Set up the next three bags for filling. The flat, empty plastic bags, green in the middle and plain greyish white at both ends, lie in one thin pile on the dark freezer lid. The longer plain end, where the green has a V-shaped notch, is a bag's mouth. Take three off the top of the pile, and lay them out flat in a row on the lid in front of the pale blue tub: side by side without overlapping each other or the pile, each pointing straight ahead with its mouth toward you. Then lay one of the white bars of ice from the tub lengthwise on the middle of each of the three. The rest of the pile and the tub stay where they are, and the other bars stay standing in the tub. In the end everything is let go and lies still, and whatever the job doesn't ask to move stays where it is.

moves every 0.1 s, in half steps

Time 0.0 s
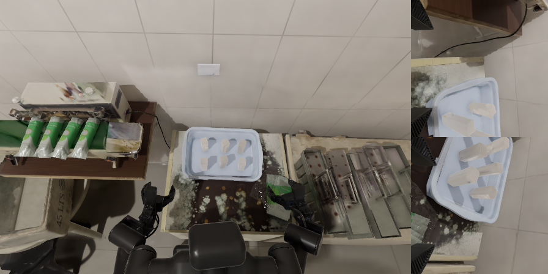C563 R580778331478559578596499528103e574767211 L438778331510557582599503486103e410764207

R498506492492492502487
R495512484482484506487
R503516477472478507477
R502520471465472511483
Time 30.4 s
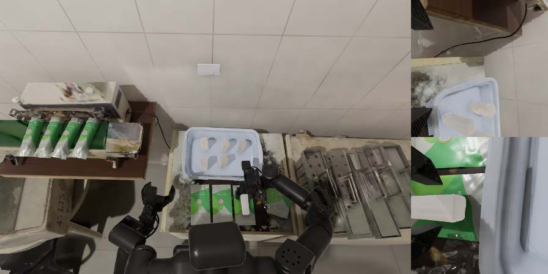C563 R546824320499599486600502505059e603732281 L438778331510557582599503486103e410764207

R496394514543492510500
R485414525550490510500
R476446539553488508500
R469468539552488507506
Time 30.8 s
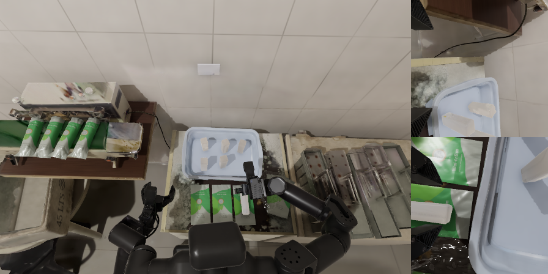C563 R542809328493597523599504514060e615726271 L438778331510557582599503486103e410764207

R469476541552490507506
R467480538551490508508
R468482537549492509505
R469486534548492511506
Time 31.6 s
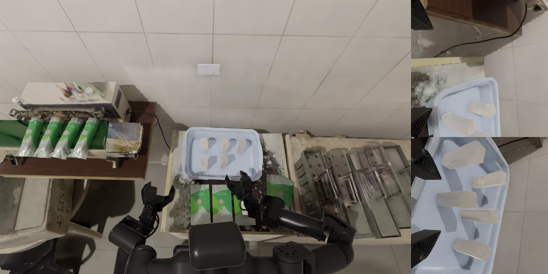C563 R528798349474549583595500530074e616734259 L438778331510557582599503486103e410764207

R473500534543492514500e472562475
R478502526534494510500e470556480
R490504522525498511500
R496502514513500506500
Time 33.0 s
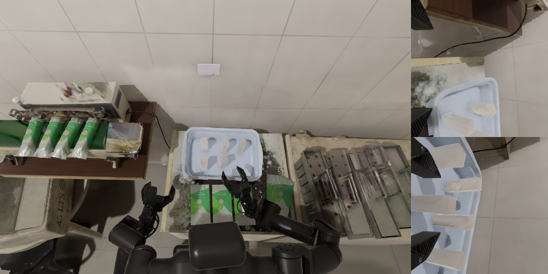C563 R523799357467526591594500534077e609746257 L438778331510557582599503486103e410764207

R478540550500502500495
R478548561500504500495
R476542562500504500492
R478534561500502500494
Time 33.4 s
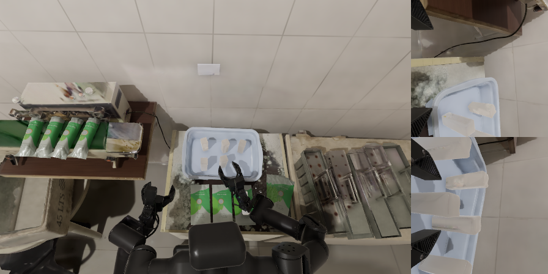C563 R519808368469527591595499532071e600753261 L438778331510557582599503486103e410764207

R479520556501502502492
R484512551501502502494e460524514
R489504529500500500460e477514504
R498502508500500500460
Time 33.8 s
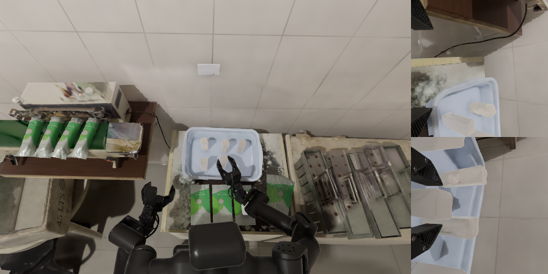C563 R517810376469526592595500532048e593757264 L438778331510557582599503486103e410764207

R499502498500500500460
R499502498500500500461
R497502499498500501464
R497502499498500501464
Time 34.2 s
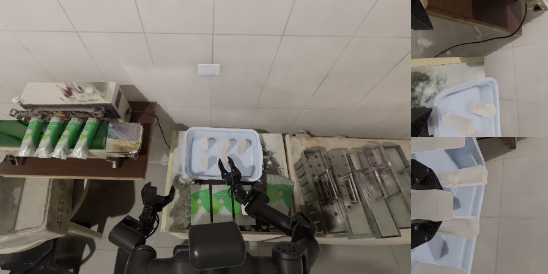C563 R517811376470526592595500532037e593757264 L438778331510557582599503486103e410764207

R497502499500500500464
hold
hold
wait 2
R500474500489500497490
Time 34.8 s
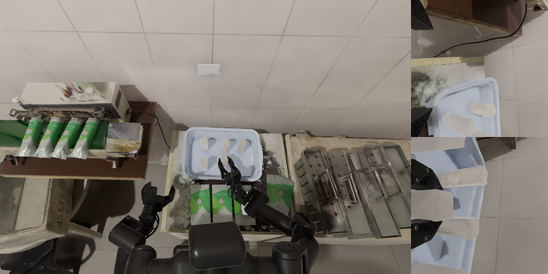C563 R517811376470528591595500531037e594756265 L438778331510557582599503486103e410764207

R502446499480500493490
R501396502472498488490
R498356508465498488490
R494352497462502487490e520438558
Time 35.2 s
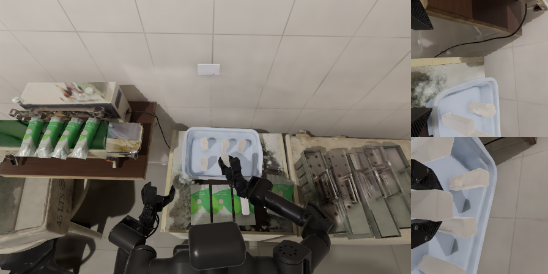C563 R518797372475556579595500530037e602745272 L438778331510557582599503486103e410764207

R495376480461506485490e488458563
R490436450458510487490
R491476436458514487490
R490514415453516490490
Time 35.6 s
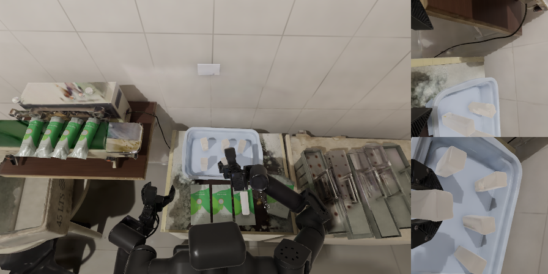C563 R517789358488582556598500521037e597741282 L438778331510557582599503486103e410764207

R491526413453518490490
R493534409451518491490
R491538406450518494490
R494554411449518495490
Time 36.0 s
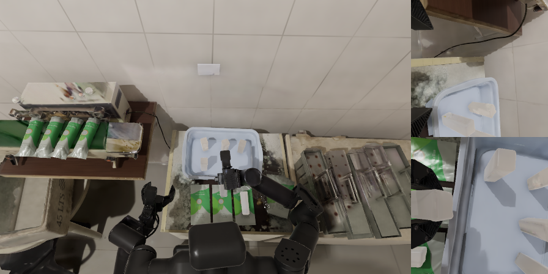C563 R514797337496598522600502508037e591740287 L438778331510557582599503486103e410764207

R507566420449514492490
R507594436452510493490
R501616451454506497490
R502616464460502498490e452504525
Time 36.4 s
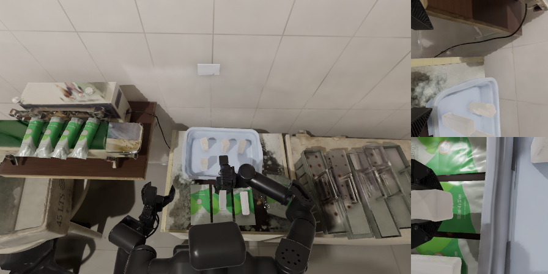C563 R514814325499600491600501502037e587740290 L438778331510557582599503486103e410764207

R504606472468502498490e448496530
R510572494485500495490
R507548500
R502522503500500500523
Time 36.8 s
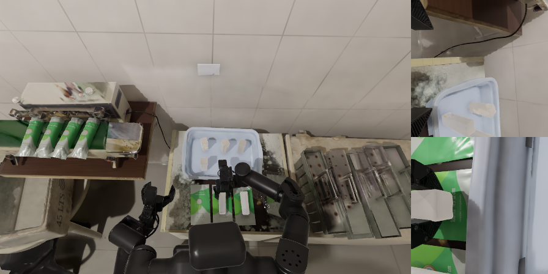C563 R515831321500597477600500501037e579740294 L438778331510557582599503486103e410764207

R500506500500500500523
R500500500500500500521e500492507
R501500502500500500509e500492507
R503498505
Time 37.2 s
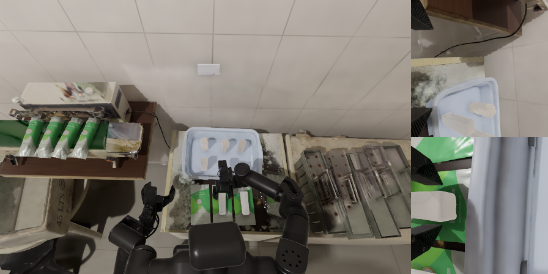C563 R515831321500597476600500502059e579739294 L438778331510557582599503486103e410764207

R502498503
hold
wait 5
R498474501508498502500
R498448501516496504500
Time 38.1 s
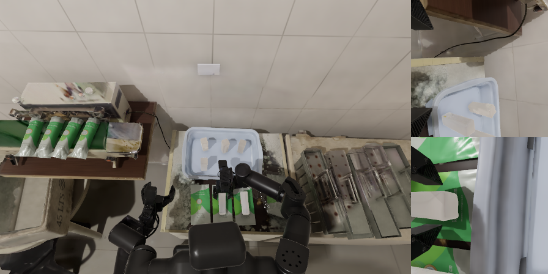C563 R515828321500598480600501502059e582738293 L438778331510557582599503486103e410764207

R495412507532494507500
R493392511543494510500
R477412520550494510500e557468483
R469444530554496506500e529482490
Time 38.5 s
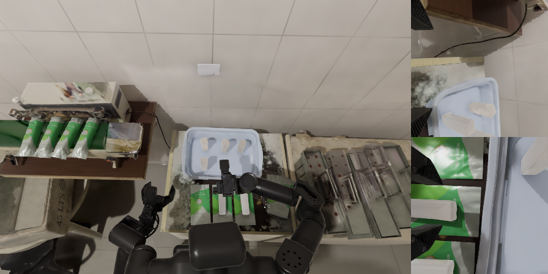C563 R512811327495599513600504506059e594734289 L438778331510557582599503486103e410764207

R463468528554496501507
R461478528552498502507
R456486523550498503508
R455486522548498502505
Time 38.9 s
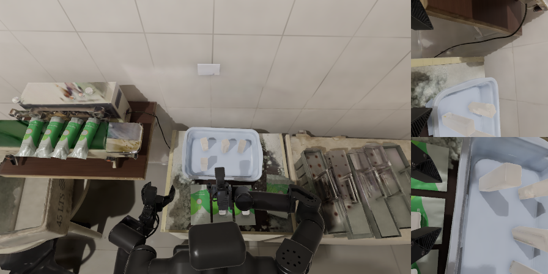C563 R505805336494585552600502508066e593738287 L438778331510557582599503486103e410764207

R456488521548498502506
R457488525550500503500
R459492524549500501506
R460494523549500501500
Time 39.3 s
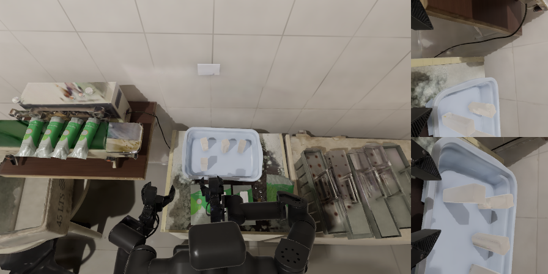C563 R498800343493562578600501508072e587745285 L438778331510557582599503486103e410764207

R461494525548502502506e452560465
R463498524545502502500e448564458
R472502519536502502500
R479502515526502501500
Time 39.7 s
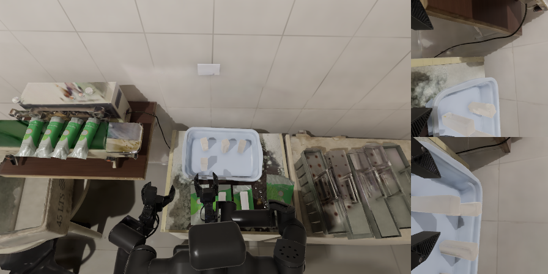C563 R490796350493529595600500508077e578756279 L438778331510557582599503486103e410764207

R488504507513502502500
R495506499e493514483
R499502498e499510487
hold
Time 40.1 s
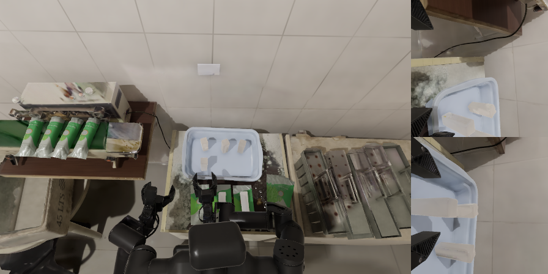C563 R489797350493526596600500507077e575758277 L438778331510557582599503486103e410764207

hold
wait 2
R500516516499502498500
R499530533499504498500
R499542549500506500495
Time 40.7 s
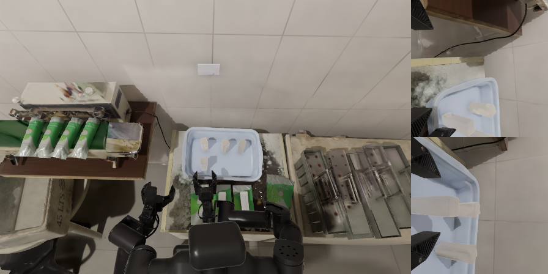C563 R489801355495526596600500506077e573759277 L438778331510557582599503486103e410764207

R499550558501506502495e456526480
R500546560500506500492e456524480
R504542555497508499494
R500524551500504500492
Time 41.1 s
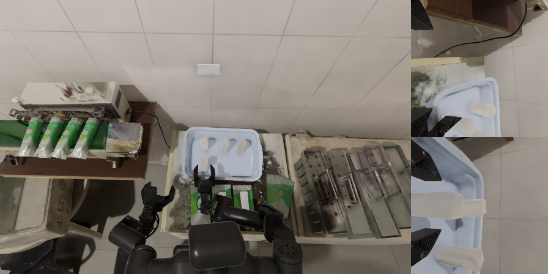C563 R489809366498526596600499503069e565763275 L438778331510557582599503486103e410764207

R499514547501502502494
R500504528501502502460
R500498512500502500460
R498498504500500500460
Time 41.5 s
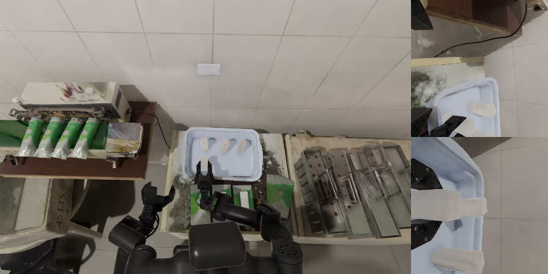C563 R489811371498526597600500502037e562763276 L438778331510557582599503486103e410764207

R499498503500500500461
R498498501500500500464
R498498501500500500464
R498498501500500500464
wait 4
R500470500494500501490
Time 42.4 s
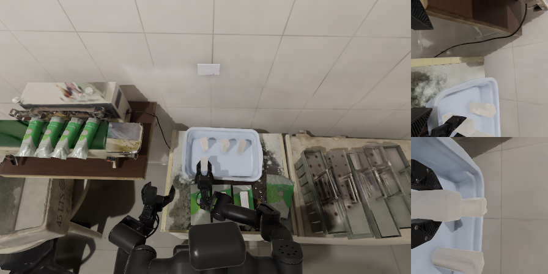C563 R489811370499528596600499502036e563762277 L438778331510557582599503486103e410764207

R500442500485500502490
R500396504478500501490
R500368504469498499490
R493372488462498502490e525460539
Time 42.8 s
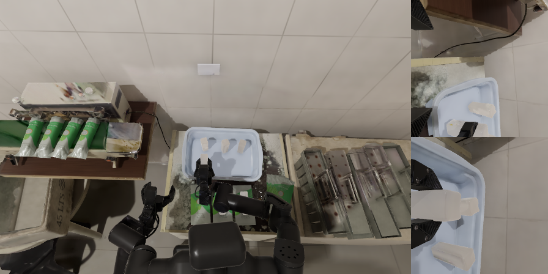C563 R489794368499549587600498502036e570754284 L438778331510557582599503486103e410764207

R492394470454498501490e498472532
R487456443448498502490
R486494432450500501490
R488526419447500501490
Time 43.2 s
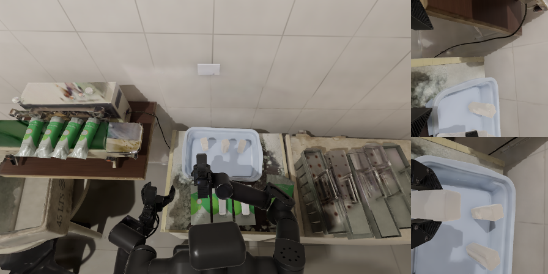C563 R485789353497580560600502503036e569747292 L438778331510557582599503486103e410764207

R495530424450498497490e512396572
R503530429452498493490
R495534424450498494490
R491552422447498496490e478478518
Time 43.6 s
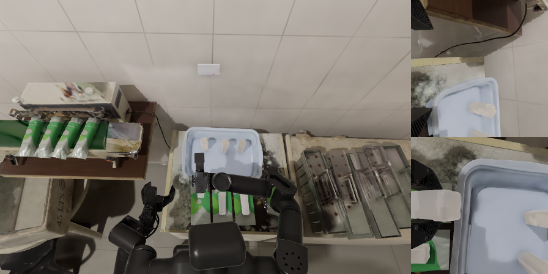C563 R484797335498597524600501504036e569734301 L438778331510557582599503486103e410764207

R492566426445498497490
R501596442449500495490
R500620452451500496490
R505624458458502495490e442512499
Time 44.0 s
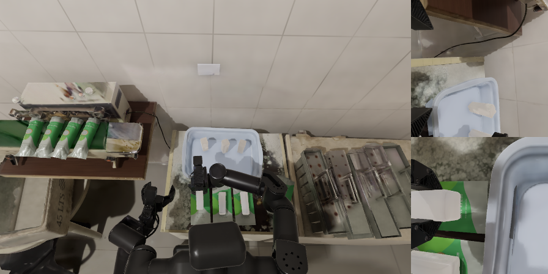C563 R482816323499599487600501505036e561736301 L438778331510557582599503486103e410764207

R505614469467502496490e434510499
R510580490484500496490
R507556496494502497490
R502528496497500499524
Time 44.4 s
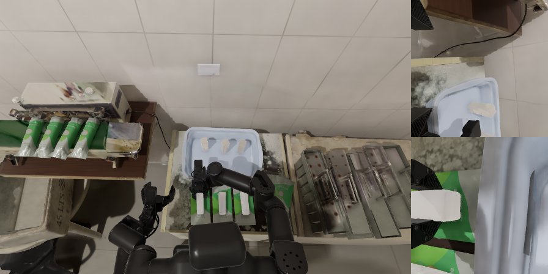C563 R483830321501597477600500504037e552737301 L438778331510557582599503486103e410764207

R502512496499500498524
R501504497500500500521
R502504496500500500509
R503504498
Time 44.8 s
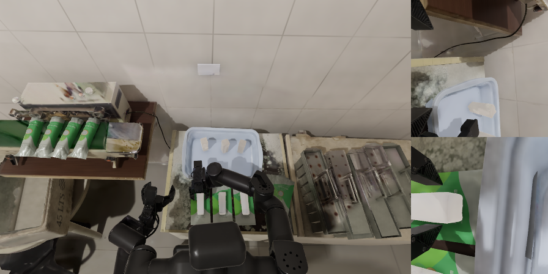C563 R483830320501597477600500505059e552738301 L438778331510557582599503486103e410764207

R504504500
R504504500
R503504498
hold
hold
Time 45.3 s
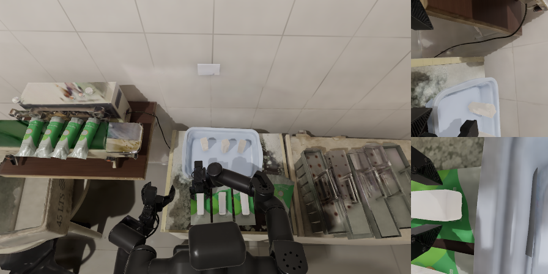C563 R483831320501597477600500505059e553738300 L438778331510557582599503486103e410764207

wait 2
R500472500510500501500
R499442503519500501500
R497402502530498503500
R494376506540498505500
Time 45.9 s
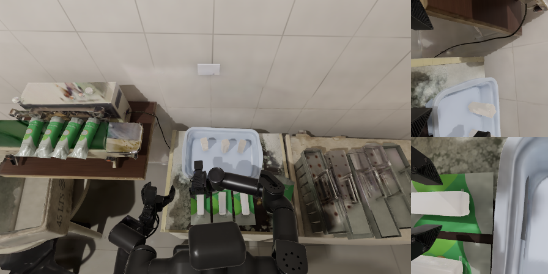C563 R484818321502600493600499504059e562735301 L438778331510557582599503486103e410764207

R494388501534498503500e550448517
R495412499525498504500e528444521
R502452503514498501500
R501484502
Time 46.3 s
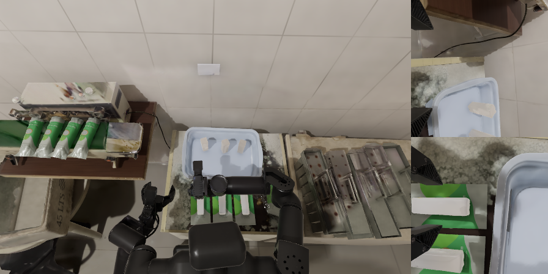C563 R483804321499600508600500504059e568728304 L438778331510557582599503486103e410764207

hold
hold
hold
hold
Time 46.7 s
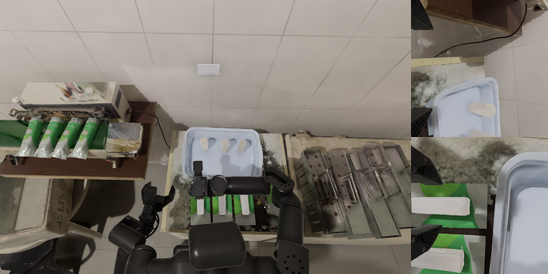C563 R483804321500600508600500504059e568728304 L438778331510557582599503486103e410764207

hold
hold
hold
hold
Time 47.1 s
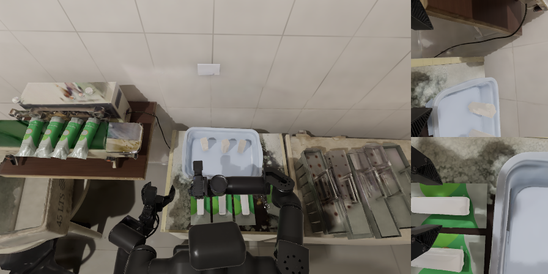C563 R483804321500600508600500504059e568728304 L438778331510557582599503486103e410764207

hold
hold
hold
hold
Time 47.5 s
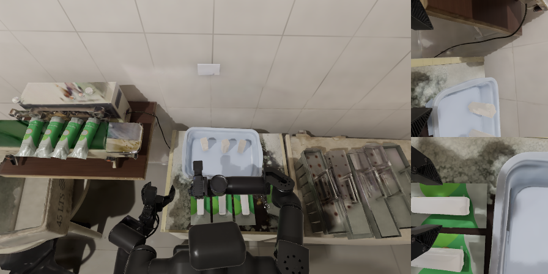C563 R483804321500600508600500504059e568728304 L438778331510557582599503486103e410764207

done
